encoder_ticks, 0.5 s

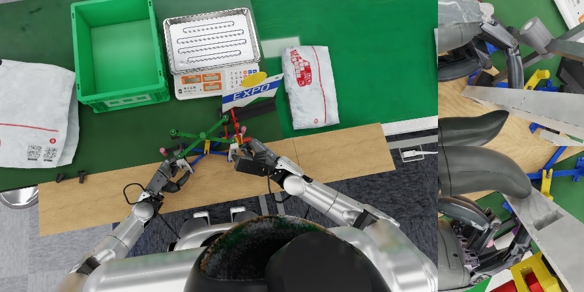R joints -14 -24 53 -95 12 -7 3, 316 -55 158, -5 86 -51, 99 -1 -11, 13, tips 62 144 95, 66 140 131, 26 100 80, 23 99 84, 8 124 87. L joints -8 16 -46 -66 13 6 -32, 293 96 104, 12 -98 -15, -99 -13 10, 13, tips 37 -137 102, 22 -133 143, -11 -109 87, -17 -111 85, -26 -133 88. Camera 155 10 1008, 22 -3 -98, -13 -99 0
1888,1772,2646,971,2181,1973,2087,13,62,144,95,66,140,131,26,100,80,23,99,84,8,124,87,1957,2230,1520,1291,2198,2114,1685,13,37,-137,102,22,-133,143,-11,-109,87,-17,-111,85,-26,-133,88

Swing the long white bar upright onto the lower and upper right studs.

1886,1767,2645,971,2173,1982,2079,30,63,144,96,66,140,131,26,100,80,23,99,84,8,124,87,1956,2236,1519,1290,2203,2104,1681,29,37,-137,103,22,-132,143,-11,-109,87,-17,-111,85,-26,-133,88
